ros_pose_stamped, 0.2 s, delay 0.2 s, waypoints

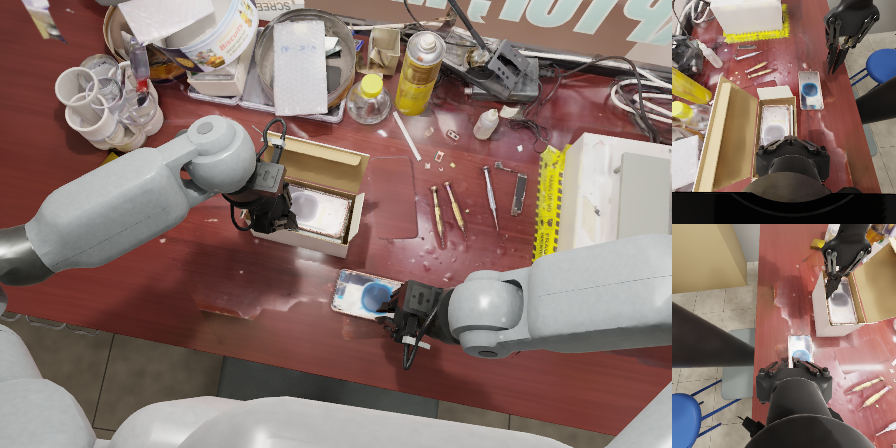R 237 -70 94, 3 38 -93, 100 -9 -1, 13. L 371 95 86, -4 -33 -94, -99 11 0, 2. Camera 123 -13 1087, 25 4 -97, 14 -99 0
right_pose: {position: {x: 0.2371, y: -0.0701, z: 0.0939}, orientation: {x: -0.726, y: -0.660, z: -0.141, w: 0.132}}
right_gripper: {position: 0.0127}
left_pose: {position: {x: 0.3711, y: 0.0946, z: 0.0859}, orientation: {x: 0.657, y: -0.734, z: 0.112, w: 0.129}}
left_gripper: {position: 0.0023}

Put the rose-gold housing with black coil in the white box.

right_pose: {position: {x: 0.2372, y: -0.0697, z: 0.0937}, orientation: {x: -0.727, y: -0.659, z: -0.140, w: 0.132}}
right_gripper: {position: 0.0134}
left_pose: {position: {x: 0.3733, y: 0.0929, z: 0.0859}, orientation: {x: 0.657, y: -0.734, z: 0.115, w: 0.128}}
left_gripper: {position: 0.0083}
